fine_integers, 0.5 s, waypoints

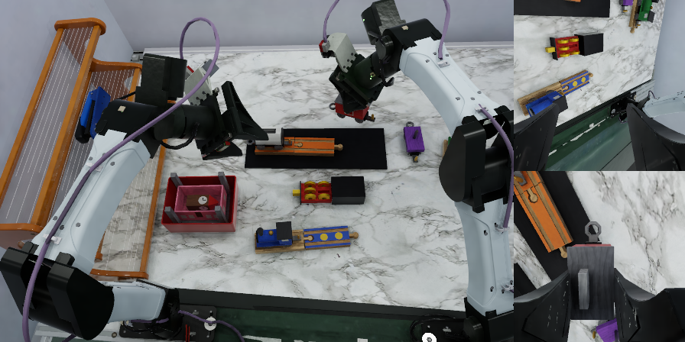R 476 -74 120, 21 52 -83, 91 -42 -3, 39. L 285 127 243, 42 -63 -65, 2 -71 70, 70. Camera -128 5 865, 49 14 -86, 8 -99 -12
47587,-7363,11990,-22963,-14520,-6814,3874,28538,12690,24330,23195,2369,4995,7029

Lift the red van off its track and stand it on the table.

54165,-23093,10833,-29273,-4400,-9039,0,28535,12690,24328,23174,2378,5006,7036
